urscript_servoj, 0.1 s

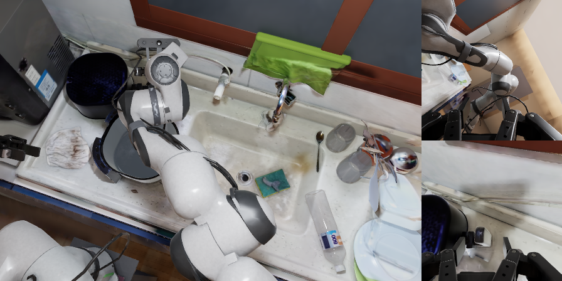R joints 62 56 -26 -67 31 152 7, 647 322 183, 43 36 -82, 41 -89 -18, 60. L joints -18 -68 72 -141 -23 76 35, 207 398 473, 9 -99 -5, -48 -8 87, 51. Camera 87 -59 1193, 35 12 -93, 32 -95 0
servoj([1.0801, 0.9706, -0.4533, -1.1716, 0.5427, 2.6497, 0.1230]) # right
rq_move(82) # right
servoj([-0.3079, -1.1945, 1.2496, -2.4557, -0.4027, 1.3323, 0.6070]) # left
rq_move(109) # left

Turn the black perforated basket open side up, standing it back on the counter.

servoj([1.0919, 1.0817, -0.5200, -1.0180, 0.4958, 2.6199, 0.2372]) # right
